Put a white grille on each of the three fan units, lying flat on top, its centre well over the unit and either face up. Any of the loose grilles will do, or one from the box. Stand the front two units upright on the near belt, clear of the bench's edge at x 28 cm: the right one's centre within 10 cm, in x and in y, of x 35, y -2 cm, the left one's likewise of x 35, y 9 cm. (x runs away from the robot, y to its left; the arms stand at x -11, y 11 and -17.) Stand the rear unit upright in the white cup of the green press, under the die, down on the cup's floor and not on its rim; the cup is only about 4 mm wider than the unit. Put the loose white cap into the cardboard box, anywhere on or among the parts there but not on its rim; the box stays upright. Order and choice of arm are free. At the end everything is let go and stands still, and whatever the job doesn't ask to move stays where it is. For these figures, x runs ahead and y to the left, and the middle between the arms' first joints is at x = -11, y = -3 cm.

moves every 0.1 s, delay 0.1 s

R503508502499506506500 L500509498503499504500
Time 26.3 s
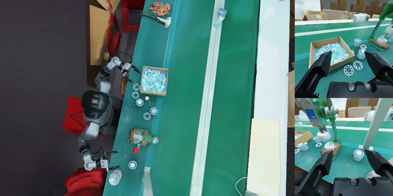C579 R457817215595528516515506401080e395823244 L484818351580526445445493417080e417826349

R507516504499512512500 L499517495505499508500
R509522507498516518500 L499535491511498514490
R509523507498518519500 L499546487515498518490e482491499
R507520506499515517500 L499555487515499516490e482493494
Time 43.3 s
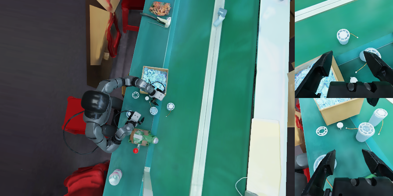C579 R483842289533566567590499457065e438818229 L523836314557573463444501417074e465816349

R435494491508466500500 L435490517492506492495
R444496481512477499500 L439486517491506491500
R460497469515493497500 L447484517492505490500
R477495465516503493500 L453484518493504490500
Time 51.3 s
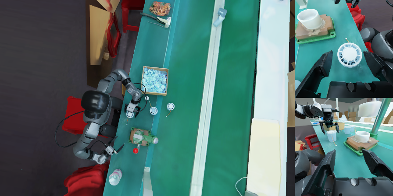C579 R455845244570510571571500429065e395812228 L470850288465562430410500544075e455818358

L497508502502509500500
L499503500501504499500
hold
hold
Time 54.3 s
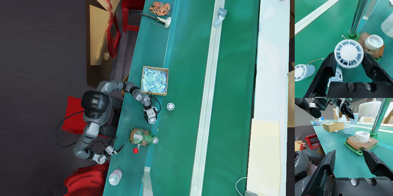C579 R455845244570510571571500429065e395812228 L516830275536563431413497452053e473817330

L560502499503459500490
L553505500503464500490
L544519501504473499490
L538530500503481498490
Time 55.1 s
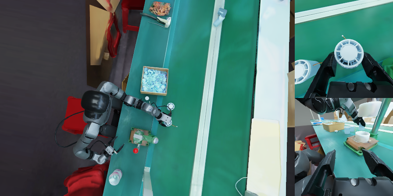C579 R455845244570510571571500429065e395812228 L541849273563567461450496414053e473814311

L504515496501502496490
L504511496501501496490
L503504496502501496490
L503498496502502497490
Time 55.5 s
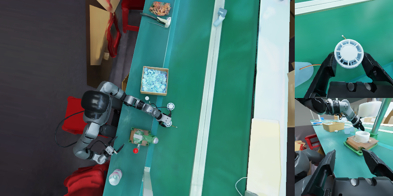C579 R455845244570510571571500429065e395812228 L542855273564566460450496413053e473815311

L501496497502502497524
L501496497502502498524
L502494497502502497517
L502493496502502497500
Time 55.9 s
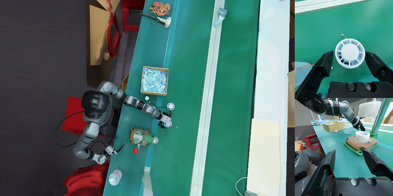C579 R455845244570510571571500429065e395812228 L542855273564566461450496413075e473815311

L502494497502502497500
L502495498
L501496498
L501498499
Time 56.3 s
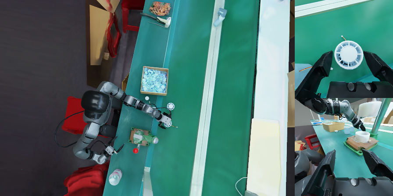C579 R455845244570510571571500429065e395812228 L542854273564566461449499414075e473814310

hold
hold
hold
hold
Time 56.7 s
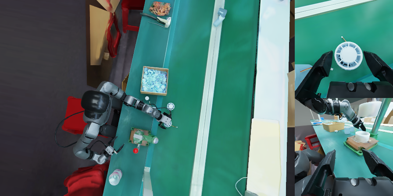C579 R455845244570510571571500429065e395812228 L542854273565565461449499414075e473815311

hold
L498488502
L495475504
L488468510497501497500
L482470516496502495500
L474477524493504489500
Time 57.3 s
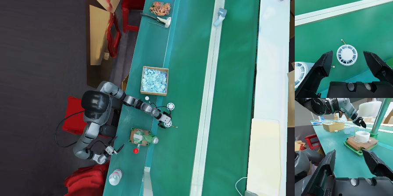C579 R455845244570510571571500429065e395812228 L539846276566563459448499415075e468819314

L468481526490506485500
L458486530486509480500
L454485531482511476500
L457483529482511475500
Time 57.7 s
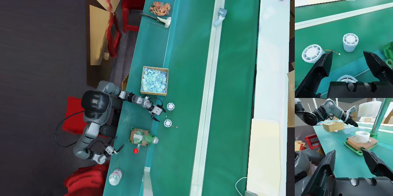C579 R455845244570510571571500429065e395812228 L526845288572545447441499419075e454830327

L463481527482509477500
L476490520487506483500
L485502515492503490500
L494506509496500496500
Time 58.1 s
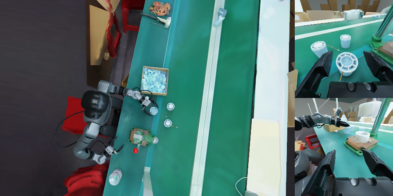C579 R455845244570510571571500429065e395812228 L516841294574519435434500425075e437834336

L496507508
L497505506
L497505506
L497506506
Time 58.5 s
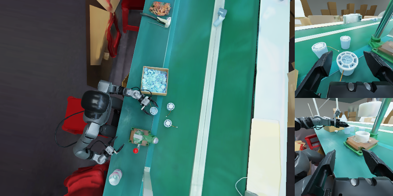C579 R455845244570510571571500429065e395812228 L516842295574517435434501425075e436834337

L497506506
L498504504
L499502502
hold
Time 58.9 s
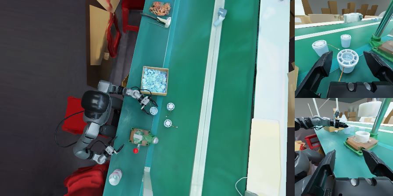C579 R455845244570510571571500429065e395812228 L515843296574518436435499424075e435834337

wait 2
L504509497
L507517494
L507522493
L505521494
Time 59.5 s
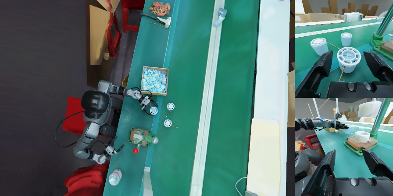C579 R455845244570510571571500429065e395812228 L517848295574518436435497424075e436834336

L502514496501501499493
L501506497501501499493
L500500497501501499470
L501498497501501499474
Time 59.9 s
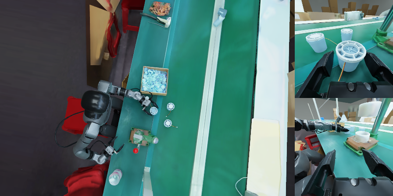C579 R455845244570510571571500429065e395812228 L517851295575518436435498424059e437834335

L501498497501501499484
L501499497501501499490
L500499498501501499490
L500499498500501500490
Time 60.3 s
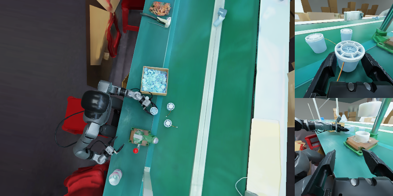C579 R455845244570510571571500429065e395812228 L517851294574519435435499424053e437834335

L498487497
L497476496
L489464489499504499490
L482461484499508499490
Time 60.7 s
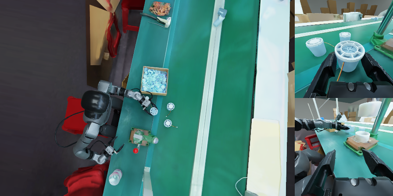C579 R455845244570510571571500429065e395812228 L516844292573518434433499425053e437834336

L468469471497518498490
L458478461495526497490
L449491453494532497490
L445494449492536496490
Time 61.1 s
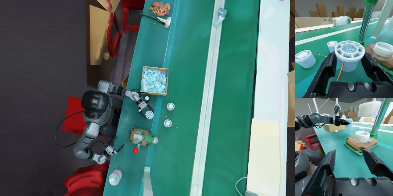C579 R455845244570510571571500429065e395812228 L504836281555513417417500445053e436834337

L449497454492533497490
L455500461493529499490e504502491
L467499472494521500490e503502491
L477500480496515500490
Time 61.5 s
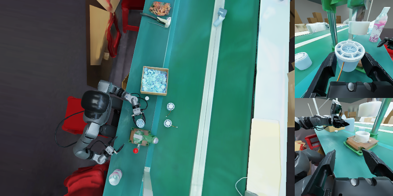C579 R455845244570510571571500429065e395812228 L489835267522504403403499477053e437834337

L488501490499508500490
L494501495499504500490
L498500499
hold
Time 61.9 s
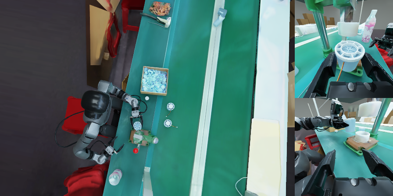C579 R455845244570510571571500429065e395812228 L486835264516503401401499484053e438834335

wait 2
L499499499
L499499498
L500499494
L501500490
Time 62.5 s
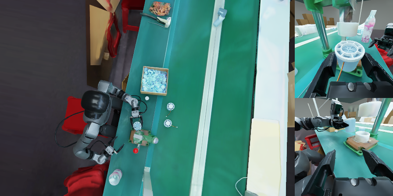C579 R455845244570510571571500429065e395812228 L485835264515502401401499485053e438834335

L501502491
L501505493
L501505495
L501503495
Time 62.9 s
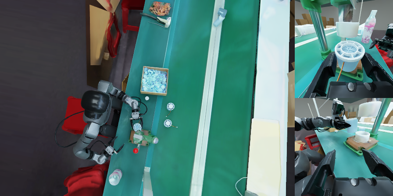C579 R455845244570510571571500429065e395812228 L486835261515502401401499485053e439835333

L501502493502499500490
L501501491504499501490
L502500487507500501490
L502500484509500501490
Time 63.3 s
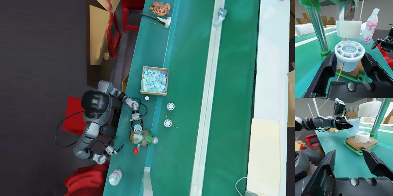C579 R455845244570510571571500429065e395812228 L486835258516505401401499484053e441835331

L502500482509500502490
L502501482508500502490
L502501482507500501490
L502501483506500501490
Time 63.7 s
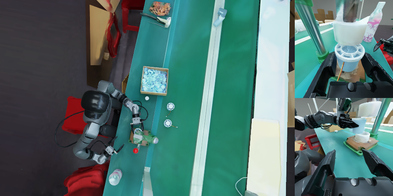C579 R455845244570510571571500429065e395812228 L487835252515514402401499485053e445834327

L502502487505499501490
L502502491503499501490
L501502495
L501501497
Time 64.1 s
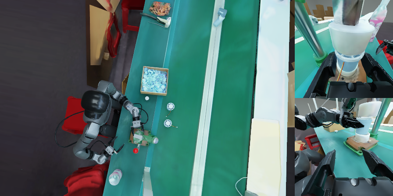C579 R455845244570510571571500429065e395812228 L488835248515518403401498484053e447834325

hold
hold
hold
L500501497504500500490
L500503496508500501490
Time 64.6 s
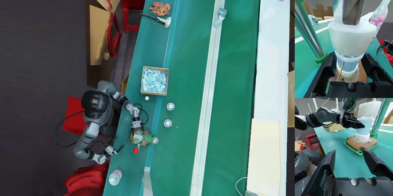C579 R455845244570510571571500429065e395812228 L488835248515519403401498484053e448834324

L501504495510500501490
L501503495510500501490
L500505496506500501490
L500506497503500501490
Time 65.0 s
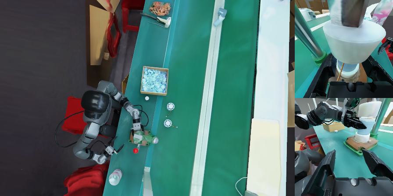C579 R455845244570510571571500429065e395812228 L488836246514529406401499485053e450833322

L500507500497500500490
L500507503493500499490
L500507504490499498490
L500507504490499499490
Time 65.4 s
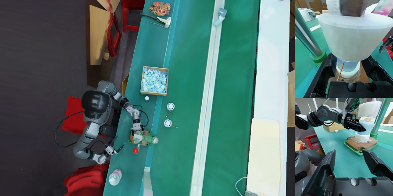C579 R455845244570510571571500429065e395812228 L488839246515525404401499485053e448833323

L501502503493500499490
L501500502496500499490
L501500502
hold
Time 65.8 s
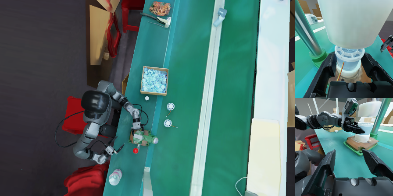C579 R455845244570510571571500429065e395812228 L488840246515518403401500484053e447834324

L500501502
L500501502
hold
hold
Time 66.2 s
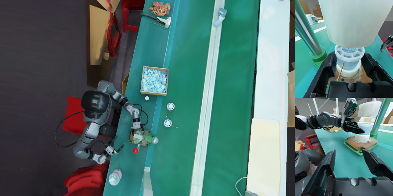C579 R455845244570510571571500429065e395812228 L488840247515518403401500484053e446834324

hold
hold
L500500500500500501515
L500500500500500500515
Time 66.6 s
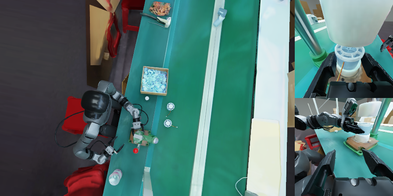C579 R455845244570510571571500429065e395812228 L488840247515518403401499484056e446834324

L500500500500500500512
hold
L498498514
L495497527
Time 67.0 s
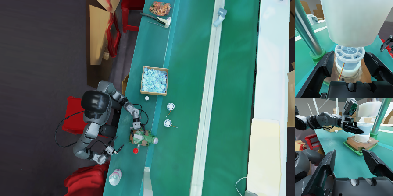C579 R455845244570510571571500429065e395812228 L488840248516518403401499484067e445834327

R505498512500496501500 L493490550500498500500
R509496524499492502500 L492484563499497500500
R515493547497485503494 L495476573499492499500
R520492561496480503494 L498470574498489499500
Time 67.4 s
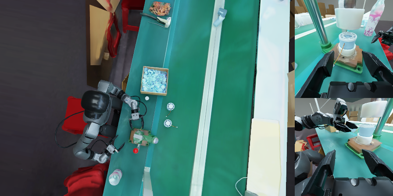C579 R458844250565512575575501434064e397811226 L485837268519520404402498480067e437833338

R524491571494478504492 L501471576498485499500
R525493573493480505495 L501473578499484499500
R526496571491484506495 L501479580499480498500
R528498568490487507500 L502483582500478497500
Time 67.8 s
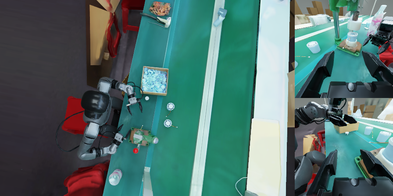C579 R468840274545521587589499454055e406814224 L484830295536519409407497462067e423828348

R530501563488492508500e550527513 L502488584500475497500
R530504559486495509500e556526522 L502492585501474497500
R533507556483499509500 L500496587501472498500
R536510554481501509500 L499498588501471499500
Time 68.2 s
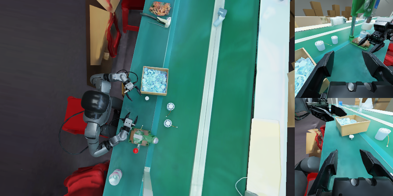C579 R481839295537536586592500460054e426821231 L484827322562517423422498437067e410821350

R539512554479503510500 L498499590501471500500
R541514552478504511500 L497500591502471500500e494497498
R538520547480504510500 L495500586502472500500e499499501
R534525542483504508500 L494500582501473501500
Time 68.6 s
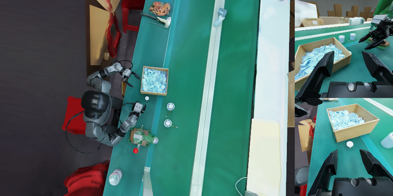C579 R496841315534556575591502458054e448821247 L485827350583516446446499416067e406819349

R526527529489503504500 L494500563501479501500
R518523521494502500500 L495499548501485501500
R510511511498500498500 L496499528502491501500
R506499509500498496500 L496498518502495501500
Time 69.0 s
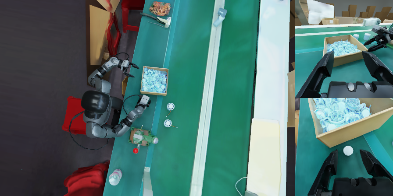C579 R502852322532566568589504454054e456818259 L484827365591516462461497408067e407820350

R504492507500498496500 L496498511502497501500
R502490508500497496500 L497498509502497501500
R502491506500498496500 L497498508502498501500
R502490507500498496500 L497498508502498501500
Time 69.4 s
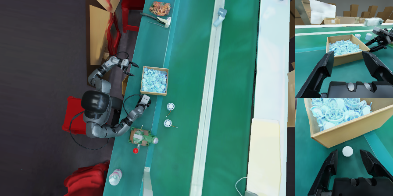C579 R502852322533566568589503454054e456817260 L484827366591516463463498407067e407819350

R501493505500498497500 L497499506
R501495504 L498500504
R500497502 L499500502
hold
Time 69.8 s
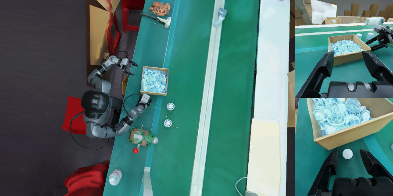C579 R503850323534565568590500455054e456817260 L483827368592517464464499407067e407819350

hold
hold
hold
R500508500
R500516500
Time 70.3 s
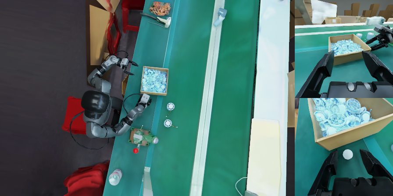C579 R503850324533565568590500456054e456817261 L483827368592518464464499407067e407819350

R500521500
R499521500
R499513501501500500488
R499506501501500501488
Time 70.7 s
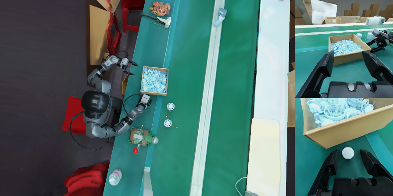C579 R503856323534565568590500456049e455818261 L483827368592518464464499407067e407819350

R499502501500500501468
R499502500500500501474
R499501500500500500485
R500501500500500500491
